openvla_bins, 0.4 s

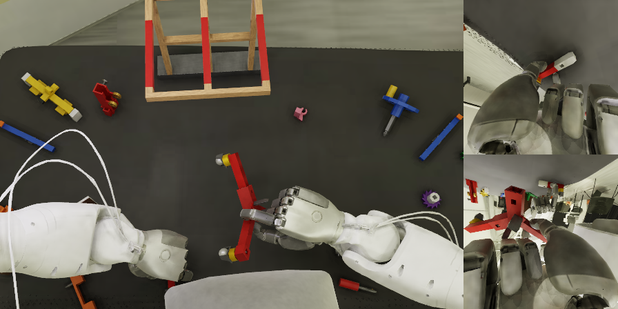R 32 126 867, -84 7 54, 38 78 50, 11, tips -44 -82 193, -43 -99 194, -28 -73 100, -8 -77 94, 10 -85 84. L -127 241 973, 0 33 95, 100 -8 3, 26, tips -49 75 194, -47 109 192, -28 77 99, -7 79 94, 11 85 83. Camera 1015, 0 -32 -95

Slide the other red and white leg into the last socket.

128 128 128 128 128 128 0 128 128 128 128 128 128 128 128 128 128 128 128 128 128 128 128 129 130 128 128 128 44 130 131 127 129 125 127 128 128 128 128 128 128 128 128 128
